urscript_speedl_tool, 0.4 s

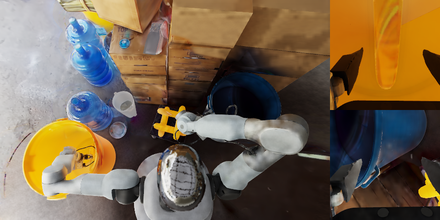R 243 977 258, 51 82 28, -63 57 -53, 76. L -643 1448 61, 0 100 0, -99 1 -10, 76. Camera 1565, -1 95 31, 100 1 0

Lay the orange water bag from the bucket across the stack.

speedl(in_tool([0.000, 0.000, 0.000, 0.00, 0.00, 0.00]), a=5) # right
rq_move(45) # right
speedl(in_tool([-0.013, -0.014, 0.103, 0.00, 0.01, 0.00]), a=5) # left
rq_move(29) # left
